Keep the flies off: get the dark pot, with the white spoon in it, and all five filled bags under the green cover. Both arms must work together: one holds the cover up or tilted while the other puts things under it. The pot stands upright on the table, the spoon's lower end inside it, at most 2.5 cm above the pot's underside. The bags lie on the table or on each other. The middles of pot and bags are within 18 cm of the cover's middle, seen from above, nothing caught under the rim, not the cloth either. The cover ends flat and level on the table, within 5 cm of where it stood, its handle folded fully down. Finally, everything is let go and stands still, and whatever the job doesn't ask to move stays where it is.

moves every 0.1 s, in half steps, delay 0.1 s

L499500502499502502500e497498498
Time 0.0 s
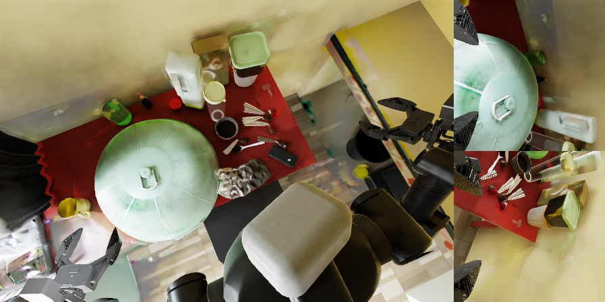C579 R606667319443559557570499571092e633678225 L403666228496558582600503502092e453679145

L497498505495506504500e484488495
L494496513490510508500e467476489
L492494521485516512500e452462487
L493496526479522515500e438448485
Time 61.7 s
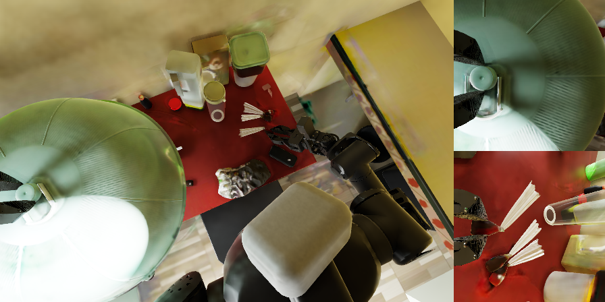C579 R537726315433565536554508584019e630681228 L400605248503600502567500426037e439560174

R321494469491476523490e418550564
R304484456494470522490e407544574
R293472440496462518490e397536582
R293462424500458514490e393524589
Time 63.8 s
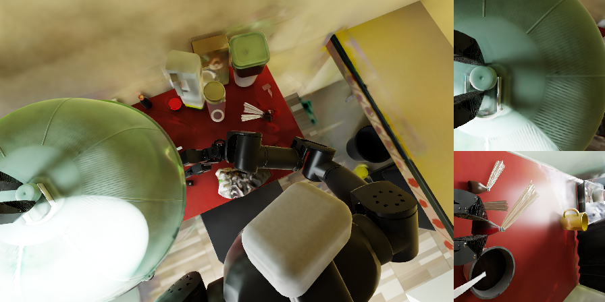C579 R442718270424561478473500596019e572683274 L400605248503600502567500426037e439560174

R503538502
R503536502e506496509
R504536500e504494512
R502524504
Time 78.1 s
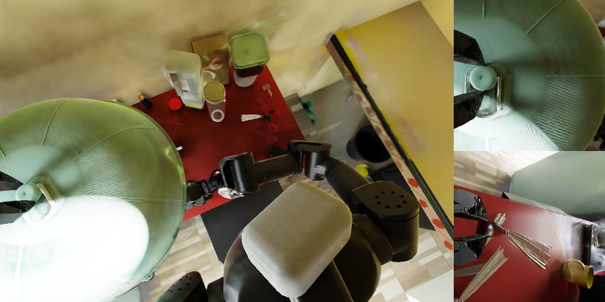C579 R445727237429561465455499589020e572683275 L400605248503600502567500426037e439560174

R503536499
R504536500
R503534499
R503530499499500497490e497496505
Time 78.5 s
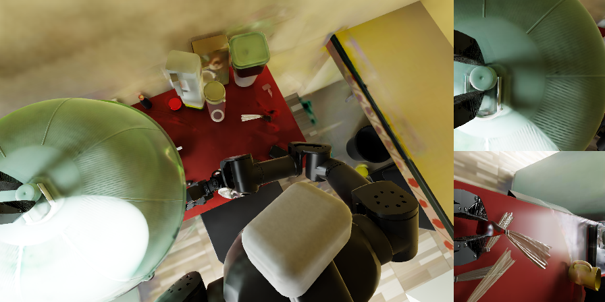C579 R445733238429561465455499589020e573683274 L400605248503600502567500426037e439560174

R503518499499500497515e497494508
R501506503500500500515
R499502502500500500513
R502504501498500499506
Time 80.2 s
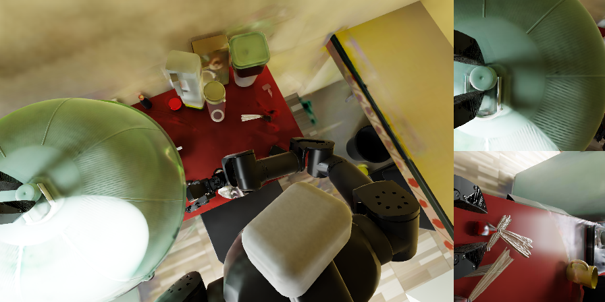C579 R448726238430562464455501589043e574681278 L400605248503600502567500426037e439560174

R499494502e498492511
Re499492509
hold
hold
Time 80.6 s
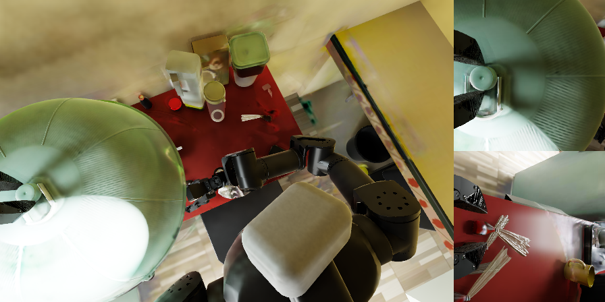C579 R448725239430562464455501589043e574680279 L400605248503600502567500426037e439560174

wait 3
R501498506e503500499
R502494523497504501500e511504497
R504488547494510501500e523508493
R511486570493514503500e535512489
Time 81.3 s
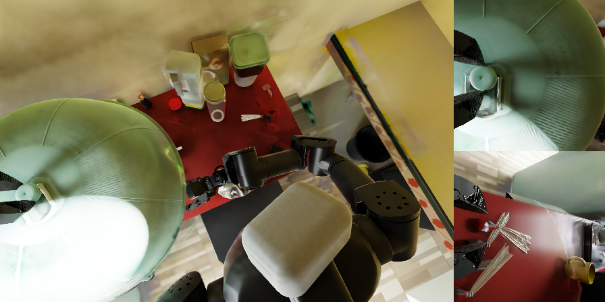C579 R449724242429562465456502590043e576681279 L400605248503600502567500426037e439560174

R523486592493518503500e544516485
R536488614493522500500e554516482
R553492631493524500500e559516477
R572498646494526499500e568514474
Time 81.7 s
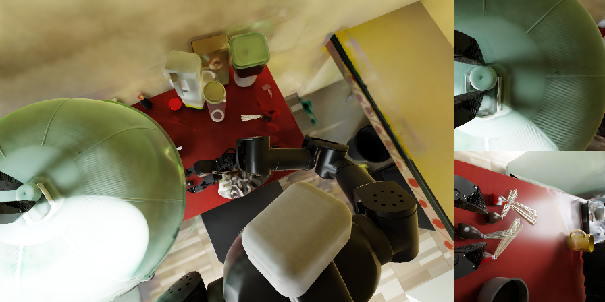C579 R454722261425559471468505594043e585683276 L400605248503600502567500426037e439560174

R596506656496530495500e574510471
R618510660497532493500e577506470
R641514656499530490500e581500468
R658514647501530487500e581496468
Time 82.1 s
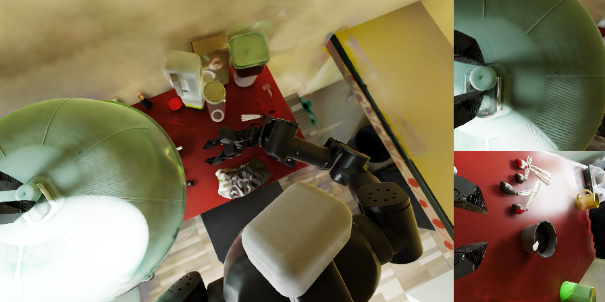C579 R475724292423562484487509599043e600685270 L400605248503600502567500426037e439560174

R669510637502530485500e579490467
R675504620504528486500e577484467
R676500604505526484500e574480468
R667494587506522483500e565478472
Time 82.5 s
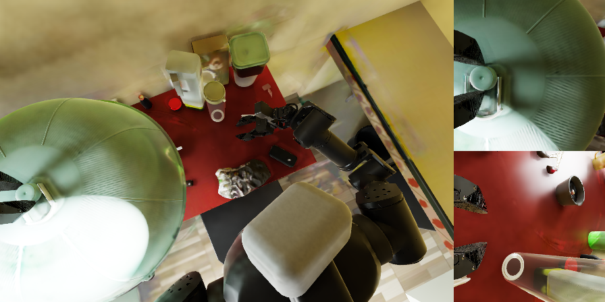C579 R509725319428570500507507600043e615682265 L400605248503600502567500426037e439560174

R653486571505520484500e554478477
R633482554504516486500e548478480
R609484541503514488500e538480484
R579486528504510490500e528484489
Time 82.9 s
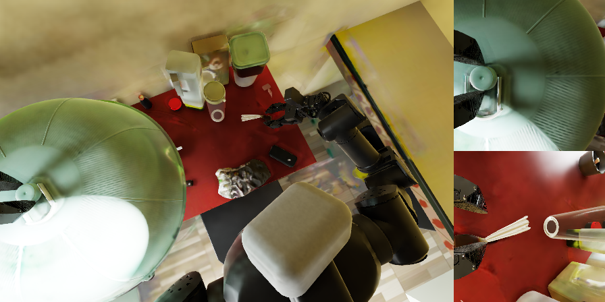C579 R538723332437577511519502598043e626678260 L400605248503600502567500426037e439560174

R547490515503506495500e517492492
R520496505e507496497
R506498499
hold
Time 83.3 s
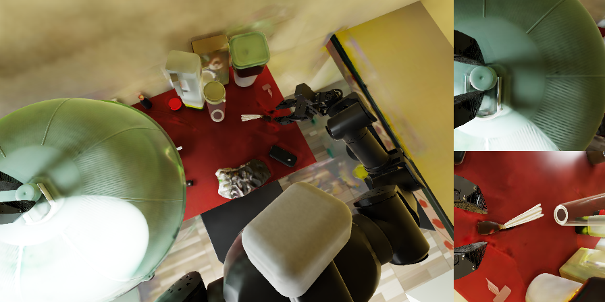C579 R546721335440579514523500597043e629676259 L400605248503600502567500426037e439560174

hold
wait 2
R497512501
R492524502
R490532501
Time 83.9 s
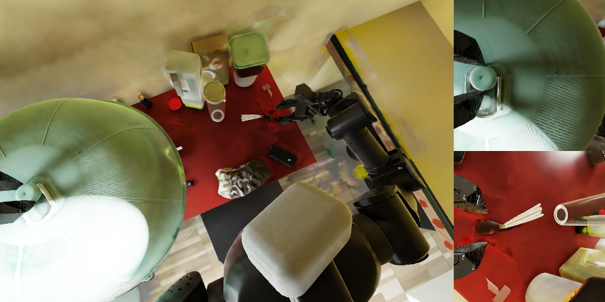C579 R546722335440579515523500597043e629676258 L400605248503600502567500426037e439560174

R490530501
R490528501498498499500
R490526501
R491526504
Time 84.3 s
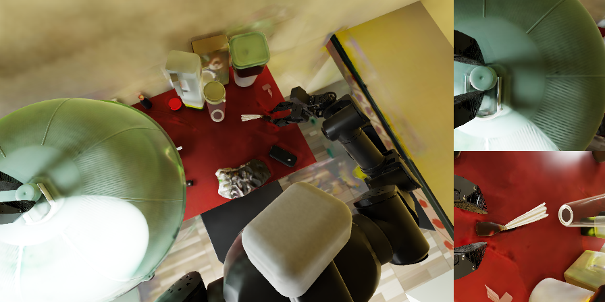C579 R544728335440579513523501597043e628678258 L400605248503600502567500426037e439560174

R491528504
R490530501
R489530503
R489530503
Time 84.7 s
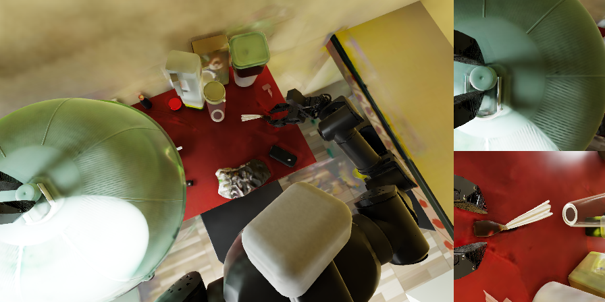C579 R542733336440579513522501597043e626679258 L400605248503600502567500426037e439560174

R492526502
R494514501501500498460
R497504501501500498460
R497500501500500500465
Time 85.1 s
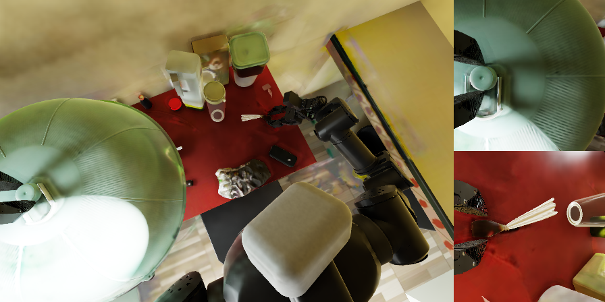C579 R541737336441579513522500597027e624680258 L400605248503600502567500426037e439560174

R497500501500500500483
R499500502500500500482
R500500500500500500482
R503488499
R506478499
R504478500
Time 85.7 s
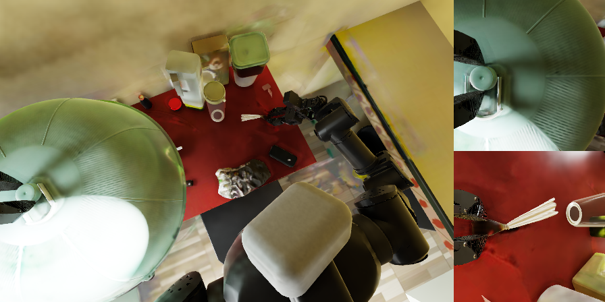C579 R541736336441579513523500597018e625680258 L400605248503600502567500426037e439560174

R506478499501492503490
R507474497500482504490
R511472502501480503490
R510478504501484503490
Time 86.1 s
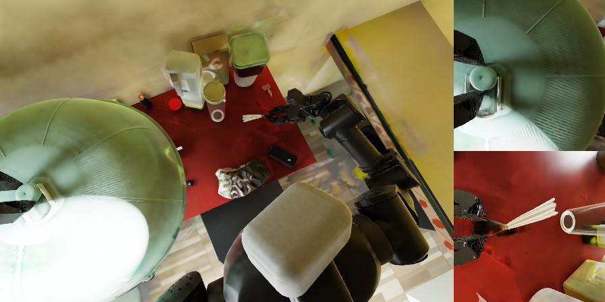C579 R542731335438578508514501599018e627677260 L400605248503600502567500426037e439560174

R508476503501484503490
R509474501501480503490
R510470504502480504490
R510478504501484503490
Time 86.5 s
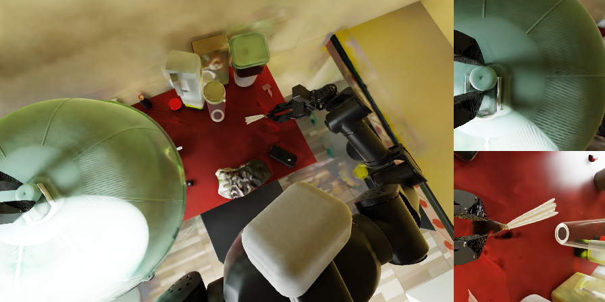C579 R544726334436577499500501600018e630674263 L400605248503600502567500426037e439560174

R505488503499492502490
R501496503
hold
hold
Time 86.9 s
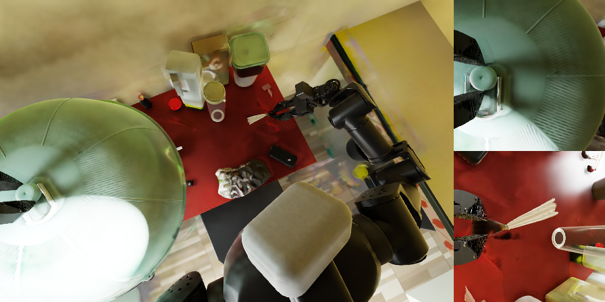C579 R545723335435576496495501600018e630672265 L400605248503600502567500426037e439560174

R486506496e494504501
R449516483497498505490e478516505
R399528461492494509490e454532509
R352534435488490512490e429542515
R312528412490486513490e407546520
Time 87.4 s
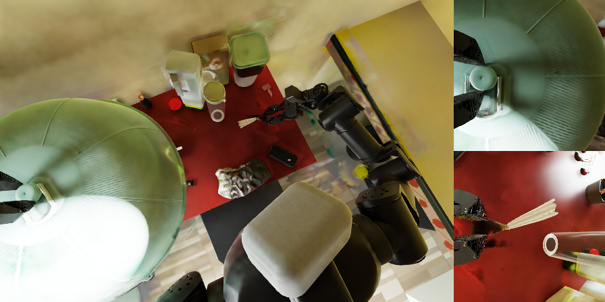C579 R531727329432573492493504600018e624676266 L400605248503600502567500426037e439560174

R286516389492480514490e391542524
R277502367494474510490e379534529
R285488353497468508490e373522530
R304476346506466506490e377510528
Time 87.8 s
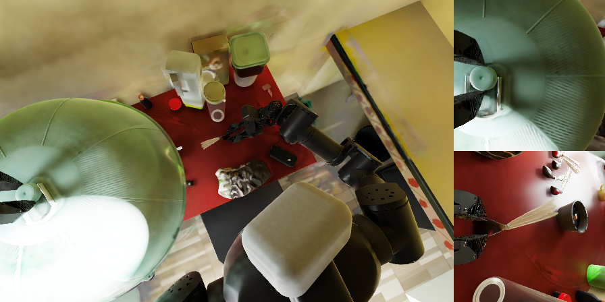C579 R489730306429566478478509597018e603684271 L400605248503600502567500426037e439560174

R338476355510470504490e389498523
R374476368512472503490e405492517
R415482398512478500490e427490511
R451490439508486498490e454492507
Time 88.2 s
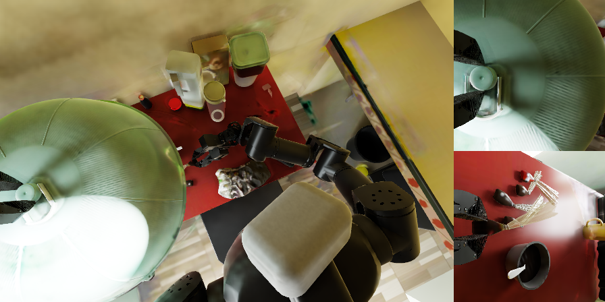C579 R458726278432566468459502591018e582684275 L400605248503600502567500426037e439560174

R480496478503494499490e481496505
hold
hold
hold
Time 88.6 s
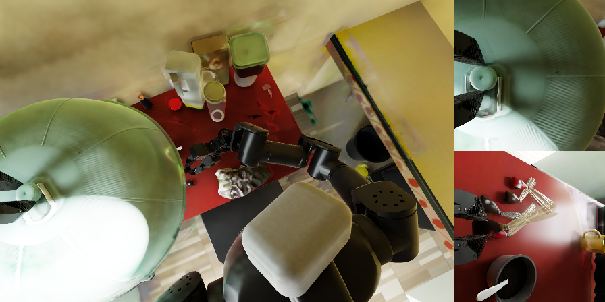C579 R454725273434567466455501589018e577683275 L400605248503600502567500426037e439560174

hold
R501512503
R501524503
R503534499
R502536497501500498490
R501534498
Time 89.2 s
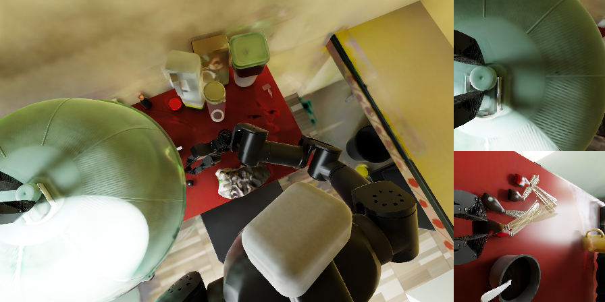C579 R454729274434567466455500589018e577684275 L400605248503600502567500426037e439560174

R501534498e506498506
R501532498e505496508
R503528502
R502514501501502498517
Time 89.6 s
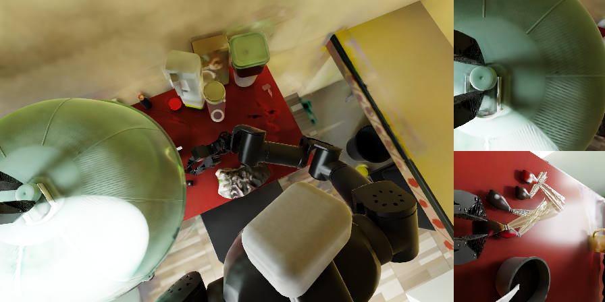C579 R454735274434567466455500589018e578684275 L400605248503600502567500426037e439560174

R501506498500502500517
R500500496500500500515
R499500497500500500506
hold
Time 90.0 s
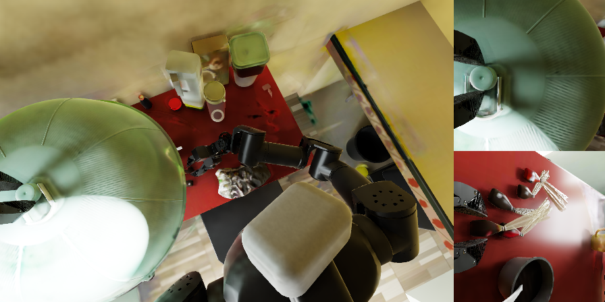C579 R454736274434567467456500590033e578684275 L400605248503600502567500426037e439560174

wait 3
R503488499500500500510
R506476501500500500510
R507470504502498501508
R506470506
